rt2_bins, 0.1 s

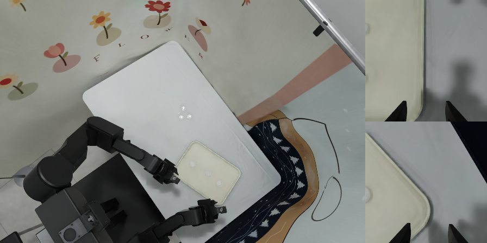R 415 -269 64, 55 -26 -79, -42 -91 1, 35. L 338 -47 70, 22 -59 -78, -94 -34 0, 36. Camera 389 -47 1421, 10 14 -99, 81 -59 0

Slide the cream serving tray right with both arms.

0 128 128 128 128 128 128 163 128 128 128 128 128 128 163
